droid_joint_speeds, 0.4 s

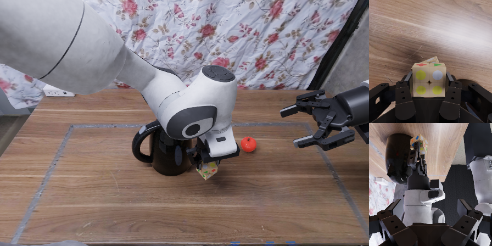R joints 9 -30 -34 -150 41 99 11, 340 -208 335, 1 87 -50, -100 1 -1, 85. L joints -139 -24 105 -139 36 141 59, 385 -46 122, 1 -3 -100, -23 97 -3, 46. Camera 11 42 688, 70 -2 -72, -1 -100 2

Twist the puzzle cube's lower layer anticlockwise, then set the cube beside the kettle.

[-0.03, 0.05, -0.07, 0.07, -0.05, -0.09, -0.04, 0.00, -0.42, -0.16, 0.44, 0.08, 0.23, 0.06, -0.24, 0.92]
